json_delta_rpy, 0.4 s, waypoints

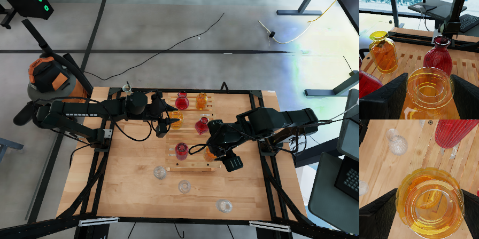R -96 -108 293, -14 40 -91, 94 33 0, 61. L 52 43 300, 16 -91 -39, -99 -17 0, 42. Camera -255 21 927, 42 1 -91, 2 -100 0

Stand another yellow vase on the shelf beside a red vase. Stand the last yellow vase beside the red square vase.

{"right": {"position": {"x": 7.3, "y": 12.7, "z": -6.9}, "rotation": {"roll": -0.1, "pitch": 0.1, "yaw": -2.5}, "grip": 0.58}, "left": {"position": {"x": -7.1, "y": -13.4, "z": -5.2}, "rotation": {"roll": -0.2, "pitch": -0.5, "yaw": -1.8}, "grip": 0.28}}
